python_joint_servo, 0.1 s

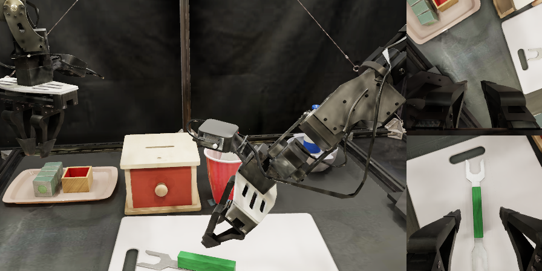R joints 20 11 23 -49 35 80, -77 -1 85, 25 58 -77, 92 -39 0, 50. L joints 12 -28 37 0 80 -48, 47 267 172, -1 -1 -100, -50 -87 2, 20. Camera -585 74 441, 92 -11 -37, -12 -99 0
right.servo_j([0.345, 0.201, 0.406, -0.850, 0.608, 1.402])
right.gripper.move(0.050)
left.servo_j([0.214, -0.486, 0.639, 0.009, 1.400, -0.838])
left.gripper.move(0.020)

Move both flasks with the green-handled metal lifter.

left.servo_j([0.148, -0.505, 0.649, 0.012, 1.425, -0.870])
